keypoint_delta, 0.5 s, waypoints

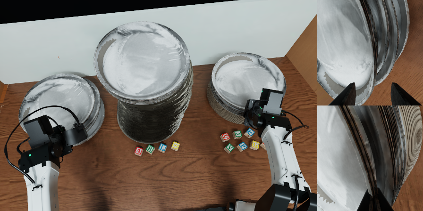R 355 737 362, 13 79 60, -18 61 -77, 4. L -378 703 239, -28 82 50, 33 57 -76, 36. Camera 912, -2 89 46, 100 2 0

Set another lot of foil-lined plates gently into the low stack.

R502485492502491514498509491 L500500500501502497498497504
